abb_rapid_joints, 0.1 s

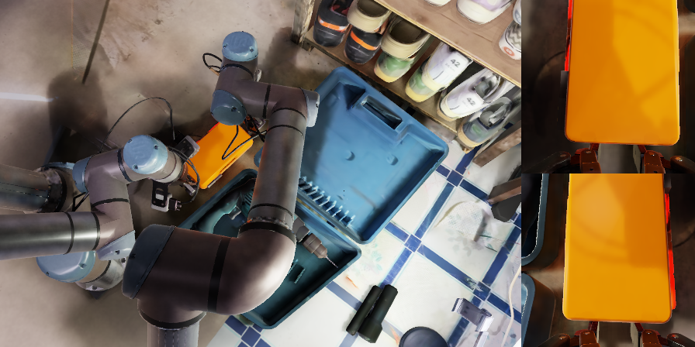R joints 124 -44 66 -100 -92 36, 524 246 50, -13 -13 -98, 2 99 -14, 37. L joints 59 -110 155 -142 -86 151, 306 252 44, 14 0 -99, -2 -100 0, 37. Camera 232 -101 1129, 20 20 -96, 70 -71 0
T_ROB_R: MoveAbsJ [124.0,-44.4,65.5,-100.1,-91.7,36.5], vmax, fine, tool0;
T_ROB_R: g_MoveTo 36.7;
T_ROB_L: MoveAbsJ [58.6,-109.7,154.6,-142.1,-85.9,150.7], vmax, fine, tool0;
T_ROB_L: g_MoveTo 37.3;

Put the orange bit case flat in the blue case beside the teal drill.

T_ROB_R: MoveAbsJ [124.2,-44.7,65.4,-99.6,-91.5,36.6], vmax, fine, tool0;
T_ROB_R: g_MoveTo 36.6;
T_ROB_L: MoveAbsJ [58.6,-110.3,154.1,-141.8,-85.8,150.7], vmax, fine, tool0;
T_ROB_L: g_MoveTo 36.9;
